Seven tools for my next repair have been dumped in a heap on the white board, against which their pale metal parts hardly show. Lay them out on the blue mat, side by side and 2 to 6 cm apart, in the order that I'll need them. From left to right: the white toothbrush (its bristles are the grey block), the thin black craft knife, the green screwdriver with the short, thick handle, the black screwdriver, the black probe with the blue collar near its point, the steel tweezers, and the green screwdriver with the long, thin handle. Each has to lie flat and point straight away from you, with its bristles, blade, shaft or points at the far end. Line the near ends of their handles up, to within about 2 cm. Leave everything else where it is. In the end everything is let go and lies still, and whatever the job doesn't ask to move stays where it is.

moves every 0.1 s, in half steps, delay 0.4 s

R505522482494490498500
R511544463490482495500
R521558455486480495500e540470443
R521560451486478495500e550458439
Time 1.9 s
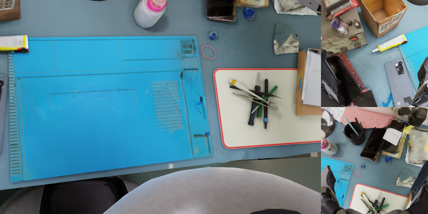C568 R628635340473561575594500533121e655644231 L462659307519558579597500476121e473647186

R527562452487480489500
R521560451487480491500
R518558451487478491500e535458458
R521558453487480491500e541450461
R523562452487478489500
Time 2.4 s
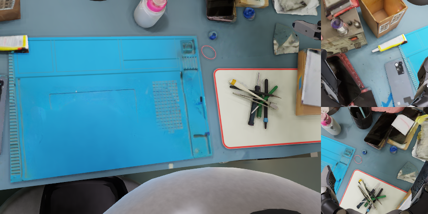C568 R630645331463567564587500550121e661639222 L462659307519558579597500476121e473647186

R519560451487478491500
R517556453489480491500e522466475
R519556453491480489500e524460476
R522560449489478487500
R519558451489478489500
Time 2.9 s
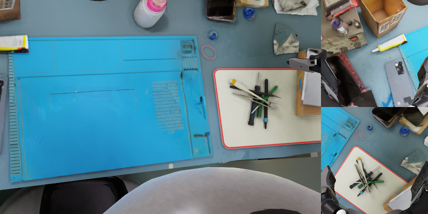C568 R635660319457576548575500566121e666632213 L462659307519558579597500476121e473647186

R517552455491480489500
R513546461493482491500e513474489
R508538467492486493500e517470493
R510534469492488493500
R506528476494490496500
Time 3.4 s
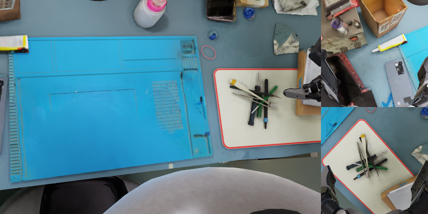C568 R639673308457584533560499580121e670626208 L462659307519558579597500476121e473647186

R503518486498494498500
R501514488498496498500e516472499
R503512488498496498500e520462501
R507514486496494496500
R505512488496494498500
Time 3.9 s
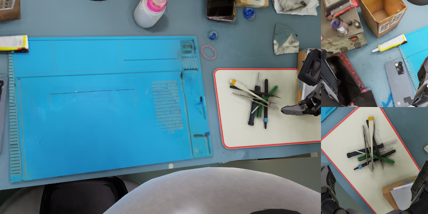C568 R641681301458587525551500586121e672622207 L462659307519558579597500476121e473647186

R503512490
R503512490498496498500e514470503
R501512490498496498500e518462505
R505508490498496496500
R504504494
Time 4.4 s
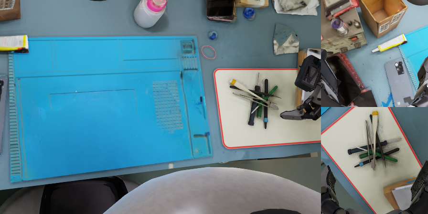C568 R642684299459588522547500588121e674618207 L462659307519558579597500476121e473647186

R500500498e504490502
Re504490502
hold
hold
hold
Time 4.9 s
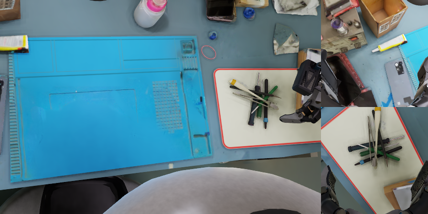C568 R643686297459589521545500589121e676613207 L462659307519558579597500476121e473647186

hold
R484510505495496490495
R469522508489492479495
R455530507486486471490
R457530507486486469490e524344668
R476518502491488479490
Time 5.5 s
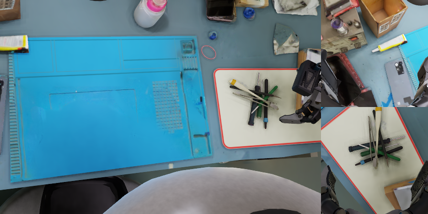C568 R642686297461590520546500589120e677610210 L462659307519558579597500476121e473647186

R492518497490486477490
R482524495489490479490
R482522497491488479490
R480518497493492485490
R488512497495494492490
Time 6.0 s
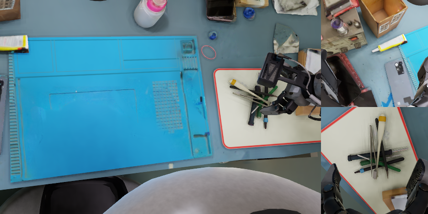C568 R633692300477597511540499592105e681589236 L462659307519558579597500476121e473647186

R492510499496496494490
R494510502497498492490
R492508501497496492490
R490508501496496494490
R490510501498498494490
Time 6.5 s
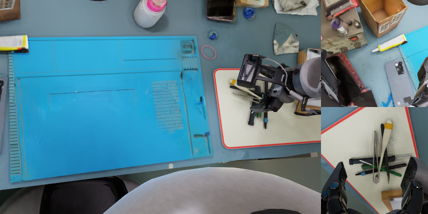C568 R629695300489599504535500594087e674577256 L462659307519558579597500476121e473647186

R492510501499498492490
R494508500496498494490
R498504500498498498490
R500502500500500500490
R500502498500500500490
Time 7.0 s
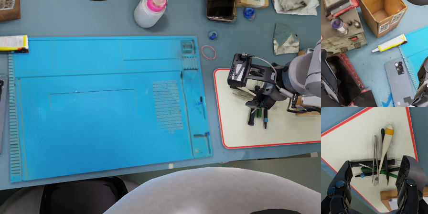C568 R627697301495600502533500594070e670576262 L462659307519558579597500476121e473647186

R500502498500500500490
R500502498500500500490
R500502498500500500490
R500500498500500500490
R500500498500500500490
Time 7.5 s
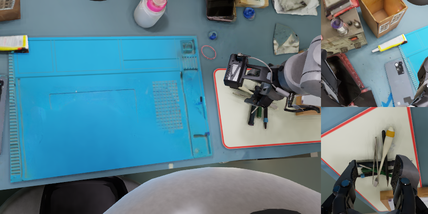C568 R626698301496600501532500595052e668576264 L462659307519558579597500476121e473647186

R500500500500500500490
R502500502500500500490
R500500502500500500490
R500500500500500500490
R500500500500500500492
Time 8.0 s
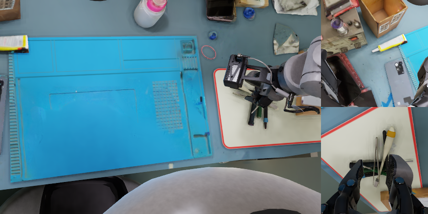C568 R626698301496600501532500595035e668576264 L462659307519558579597500476121e473647186

R500500500500500500495
hold
hold
hold
R500522500
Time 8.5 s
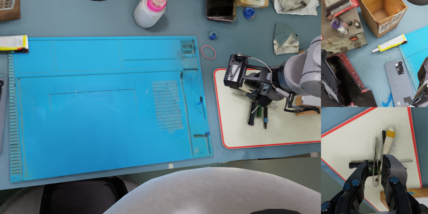C568 R626698301496600501532500595019e668577265 L462659307519558579597500476121e473647186

R500542498
R502550496
R500550498
R500538500
R500528500
R500514502500500500495
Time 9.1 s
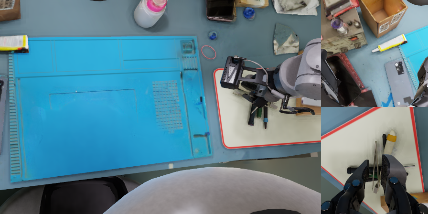C568 R626703301496600502532500595018e667579267 L462659307519558579597500476121e473647186

R500504502500500500495
R498500502500500500492
R498500502500500500494
R498500502500500500495
R500500502500500500495
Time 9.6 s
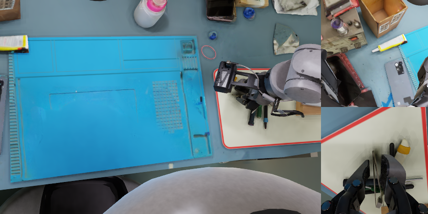C568 R627710300496600501532500595015e664583271 L462659307519558579597500476121e473647186

R500500500500500500495
R500500500500500500495
R500492500500500500505
R500484500
R498480502
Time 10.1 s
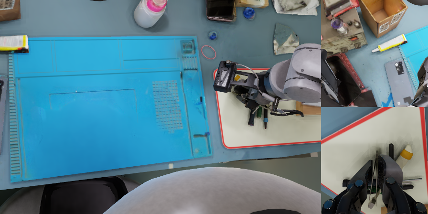C568 R626710301496600501532500595007e664583271 L462659307519558579597500476121e473647186

R500480500
R502470500
R502460500
R500456502
R500458502
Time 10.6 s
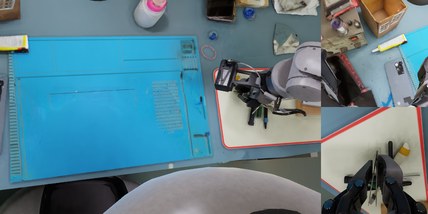C568 R626708301496600501532500595007e665581269 L462659307519558579597500476121e473647186

R500474502
R500490502
hold
hold
hold
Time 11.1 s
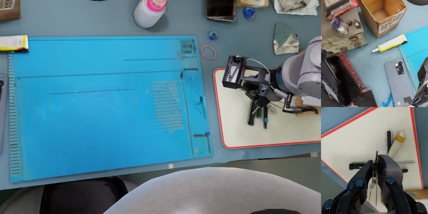C568 R626699301497600501532500595007e668577265 L462659307519558579597500476121e473647186

hold
hold
hold
R486500495500484502500
R471502490502468504500
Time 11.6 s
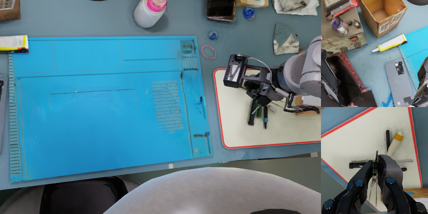C568 R626698301496600501532500595007e668577265 L462659307519558579597500476121e473647186

R461502487502462504500
R461504481500460504500
R461504483500460506500
R461502483500460506500
R461502485500460504500
R459502485498460506500
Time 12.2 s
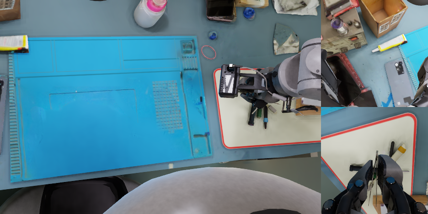C568 R621698299494600501511499599007e666576267 L462659307519558579597500476121e473647186

R459502485498460506500
R461502487498462504500
R459502485498462506500
R459502485498460506500
R459504485498460504500
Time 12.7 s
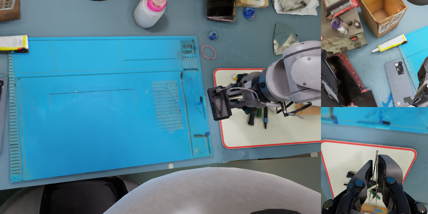C568 R611699295489599497474500597007e662575271 L462659307519558579597500476121e473647186

R459504487498460504500
R459502487496460504500
R461502487496460504500
R459502487498460504500
R459504485496462504500
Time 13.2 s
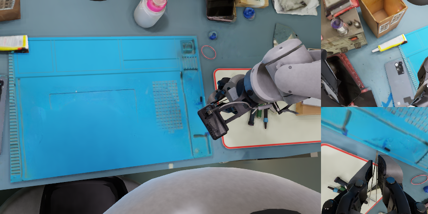C568 R602699291487599491442500582007e656575277 L462659307519558579597500476121e473647186

R459504485496460504500
R461504487496460504500
R459504485494460504500
R459506487496460502500
R459508487496460502500e428496527
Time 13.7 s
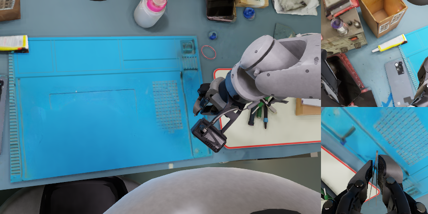C568 R592699288489598483417500556007e646575284 L462659307519558579597500476121e473647186

R461510485494460502500e422496527
R467516488496458500500
R467520488496460500500
R471524486494464500500
R474524492496468500500
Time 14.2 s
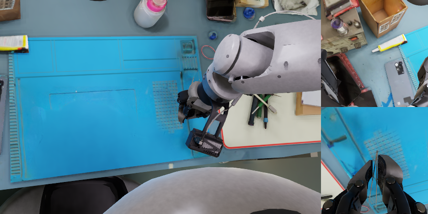C568 R583700284493597475403499523007e633576290 L462659307519558579597500476121e473647186

R482522493496474500500
R490520493498486500500e458506505
R496518496e470502502
R500516500
R498514500
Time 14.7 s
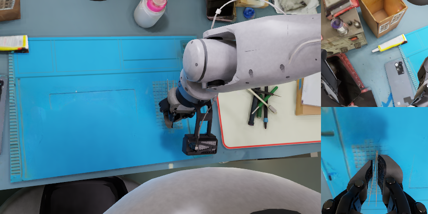C568 R577705282503596471400500492007e618578294 L462659307519558579597500476121e473647186

R498514498
R498514498
R498512498e478500500
R498508496498498502517e478496500
R502502500500496500517
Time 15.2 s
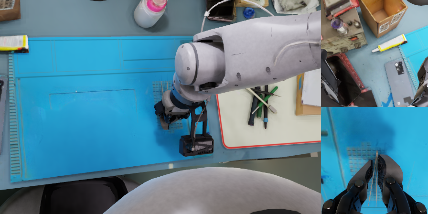C568 R576709282504596471401500488007e612579294 L462659307519558579597500476121e473647186

R500500504500498500512
hold
hold
hold
hold
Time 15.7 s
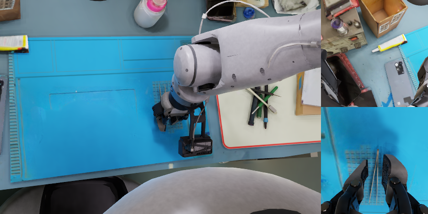C568 R576711281504595470401500487022e610580295 L462659307519558579597500476121e473647186

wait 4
R500482498500504500500
R500464498500506500500
R502456506504520500500
R503456508504534500500
R511462509504538500500
R517466515504540500500
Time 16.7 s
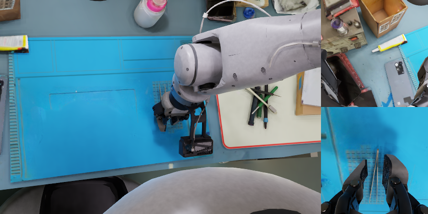C568 R576709281504595469401500488023e611578294 L462659307519558579597500476121e473647186

R525474518502540500500
R529482520504540500500
R535490519504540500500
R535492519502538500500
R535496521502540498500
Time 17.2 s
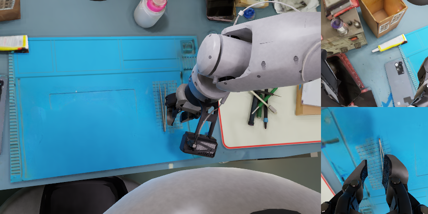C568 R579700283495596472402500519023e622571292 L462659307519558579597500476121e473647186

R533498520504540498500
R535498519502540500500
R535498519502540500500
R535500521502540498500
R535498519502538498500
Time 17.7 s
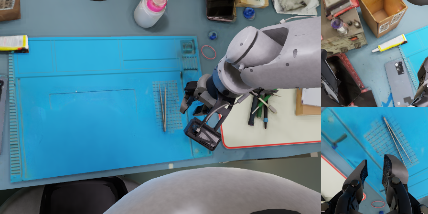C568 R587698288487597478415500552023e635570288 L462659307519558579597500476121e473647186

R535498521502538498500
R535498521502540498500
R535500521502540498500
R535500519502540496500
R535498519502540496500
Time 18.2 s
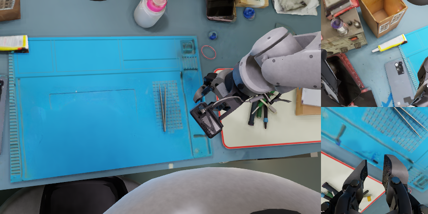C568 R595698293482597486438500579023e645570283 L462659307519558579597500476121e473647186

R533498518500538498500
R535498519500538498500
R537498521502540498500
R535498521502540498500e532510474
R535500521500540498500
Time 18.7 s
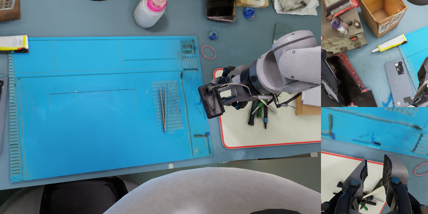C568 R604698298481598494470500595023e652570279 L462659307519558579597500476121e473647186

R531498522500540498500
R532498522500538498500
R532498522500538498500
R535500521500538496500
R521498512500522498500
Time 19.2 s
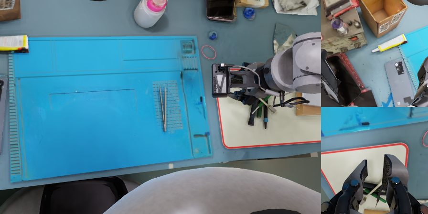C568 R613699302482598501506500600023e659571273 L462659307519558579597500476121e473647186

R517498511500520500500
R519498511500524500500
R519498513500522498500
R513498509500514498500
R509498509500512500500e511508491
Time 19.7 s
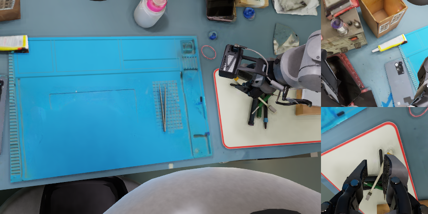C568 R620699306485599505534500594023e662572270 L462659307519558579597500476121e473647186

R509498509500512500500e511508489
R509500509500514500500
R508500507500514500500
R508498507500512500500
R506498504500508500500
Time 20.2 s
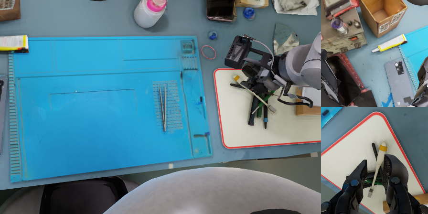C568 R624699308488599507548500588023e664573268 L462659307519558579597500476121e473647186

hold
hold
hold
hold
hold
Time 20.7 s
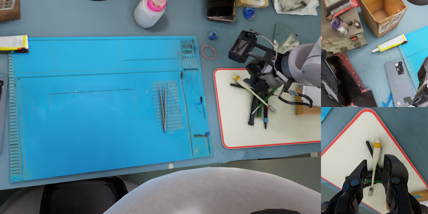C568 R626699310489599508556500583023e665575268 L462659307519558579597500476121e473647186

hold
R502510502498514498500
R504522502496526494500
R502536498496514496500
R498544496
R500538494
R498528494
R498514498498500500495
R498506498498500500495
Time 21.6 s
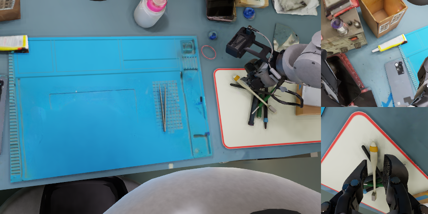C568 R627703311492599508565499576023e664577270 L462659307519558579597500476121e473647186

R498502498500500500490
R498502498500500500491
R498502498500498500492
R498502498500498500494
R498502498500500500495
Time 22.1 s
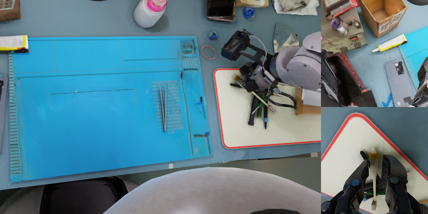C568 R627708311492599507566500575018e662580272 L462659307519558579597500476121e473647186

R500502498500500500495
R500502498500500500495
R500494498500500500505
R500488498
R502482500
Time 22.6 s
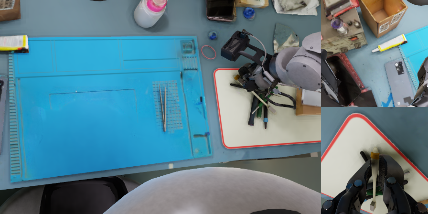C568 R627708311492599508565499576010e662580272 L462659307519558579597500476121e473647186

R502480502
R502476504
R504470504
R502466504
R502464504
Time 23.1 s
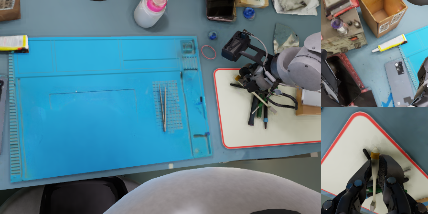C568 R626706310492599507565500576010e663579271 L462659307519558579597500476121e473647186

R502476504
R502490504
hold
hold
R480498495500486500500
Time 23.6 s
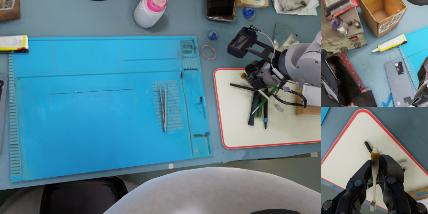C568 R626699310492599507565500576010e665575269 L462659307519558579597500476121e473647186

R459500489500474500500
R441500484500466502500
R435502481500462502500
R433502481500460502500
R431502481500460502500
R431500481500460500500
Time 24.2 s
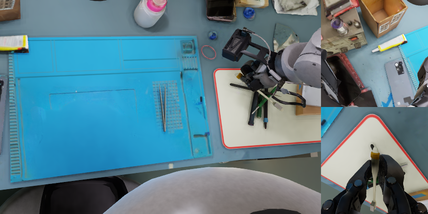C568 R621698309491599506556500583010e663574270 L462659307519558579597500476121e473647186

R433500481500460500500
R431502481500460502500e464506530
R433502481500462502500e464508528
R433502479500462502500
R431502479500460502500
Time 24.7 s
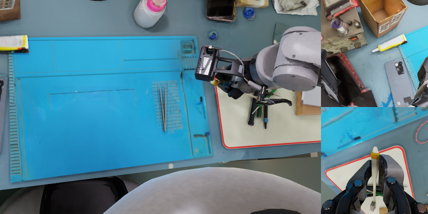C568 R605698304489599503524500597010e654573278 L462659307519558579597500476121e473647186

R431502479500460502500
R431502481500460502500
R433502483500462502500
R433502483500462502500
R431502481500460502500
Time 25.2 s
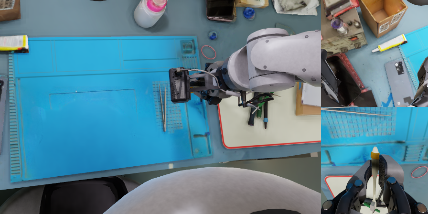C568 R589699299487599499489500599010e644574285 L462659307519558579597500476121e473647186

R431502481500460502500
R431500481500462500500
R431500481500462500500
R429502481500460502500
R431502481500460502500
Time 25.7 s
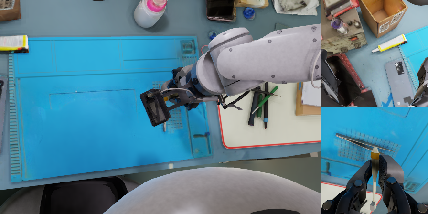C568 R573699295487599494455500590010e630575291 L462659307519558579597500476121e473647186

R431502481498462502500
R431502481498462502500e422500500
R431502483500462502500e420498496
R435502483502460500500
R431500483500460502500
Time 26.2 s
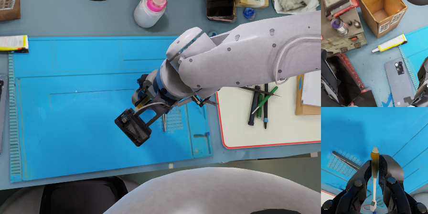C568 R557699290490599489427500569010e615577294 L462659307519558579597500476121e473647186

R429500479498462502500
R429502481500462502500e425506485
R429504479500462502500e423508481
R437510482500460500500
R439514484500464500500
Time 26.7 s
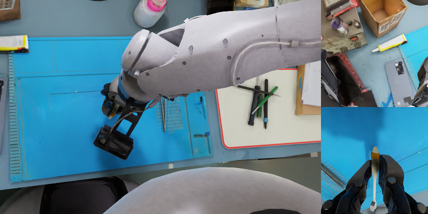C568 R541700286494599485408500539010e598578293 L462659307519558579597500476121e473647186

R457510485500478500500
R469516488498482502500
R475524490498480500500
R479526490500482500500e461518481
R481520491500484500500e465512481
